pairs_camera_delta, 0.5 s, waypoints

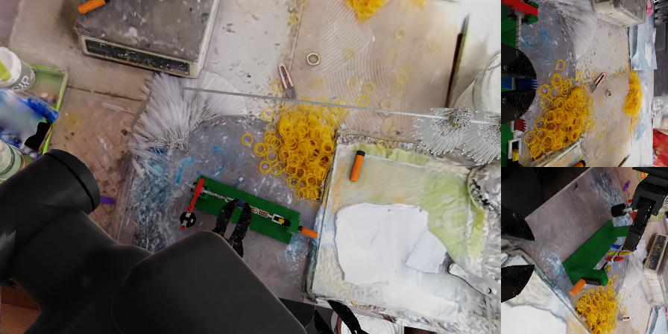R 163 312 1082, -48 -56 67, 81 -58 9, 29. L -24 90 1105, 31 -70 65, 93 35 -7, 14. Camera 1229, 0 -16 -99

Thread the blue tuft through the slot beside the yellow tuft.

R: position x=+0 y=+0 z=+0 grip=+1 | L: rotation rx=-1.0 ry=+0.0 rz=-0.3 grip=+15
